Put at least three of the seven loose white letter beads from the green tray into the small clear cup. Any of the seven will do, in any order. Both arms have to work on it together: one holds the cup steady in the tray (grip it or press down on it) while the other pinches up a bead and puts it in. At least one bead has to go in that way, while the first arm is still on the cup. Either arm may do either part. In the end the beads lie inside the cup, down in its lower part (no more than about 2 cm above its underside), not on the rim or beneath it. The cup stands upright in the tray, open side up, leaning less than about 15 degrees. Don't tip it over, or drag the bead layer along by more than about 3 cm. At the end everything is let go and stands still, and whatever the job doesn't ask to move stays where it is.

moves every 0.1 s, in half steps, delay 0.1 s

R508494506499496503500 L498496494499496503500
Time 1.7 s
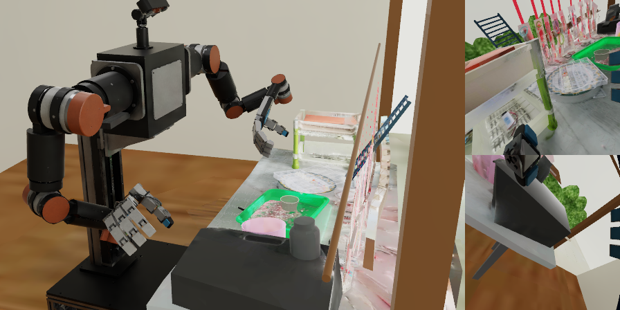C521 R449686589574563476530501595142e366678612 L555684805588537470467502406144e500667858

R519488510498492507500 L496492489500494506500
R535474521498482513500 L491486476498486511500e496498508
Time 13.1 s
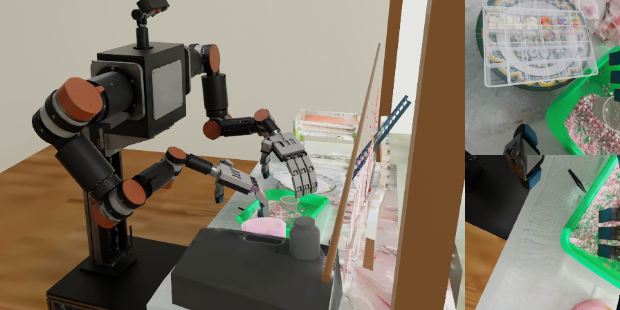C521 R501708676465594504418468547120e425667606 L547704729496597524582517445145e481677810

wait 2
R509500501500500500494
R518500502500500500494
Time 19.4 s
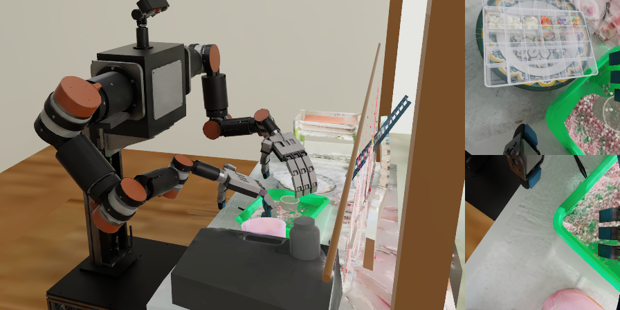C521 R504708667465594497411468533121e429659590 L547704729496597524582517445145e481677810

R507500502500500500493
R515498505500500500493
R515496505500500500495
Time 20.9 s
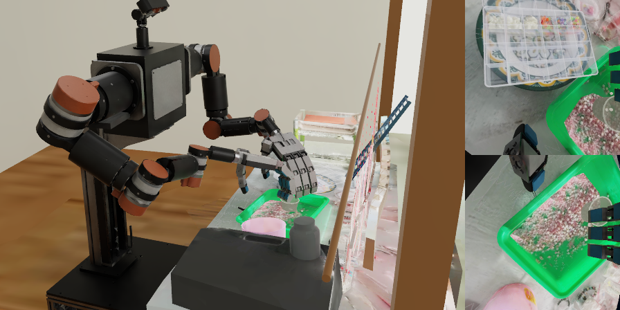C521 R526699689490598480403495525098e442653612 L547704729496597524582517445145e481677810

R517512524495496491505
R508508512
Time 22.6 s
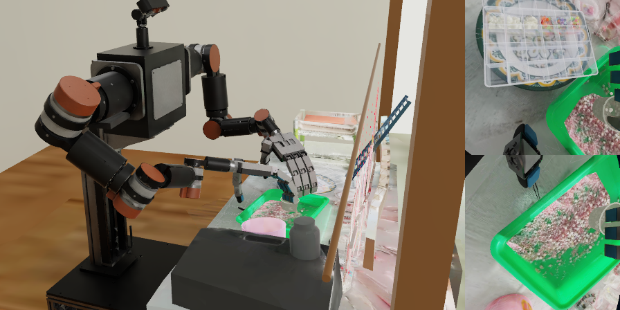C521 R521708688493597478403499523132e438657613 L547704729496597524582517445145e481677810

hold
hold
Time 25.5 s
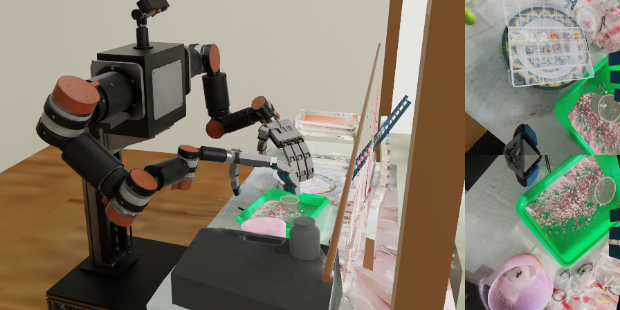C521 R519691668494597477403499523140e436654592 L544692736496597524582517445145e484677815

done
